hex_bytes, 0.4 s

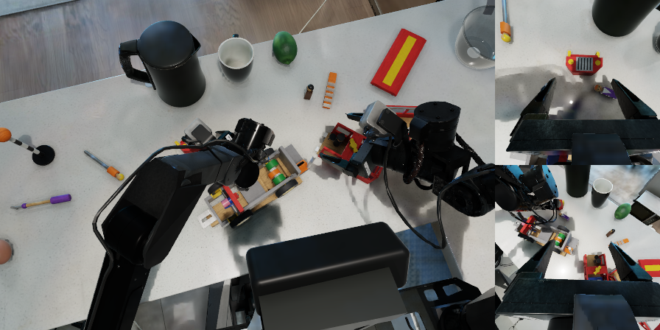R 178 601 220, -67 57 48, 58 0 81, 94. L -105 750 247, -50 72 48, 69 -1 72, 94. Camera 816, 0 96 27, 100 0 0

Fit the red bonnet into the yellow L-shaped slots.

8008008008008008001157FE8258167DB822855101
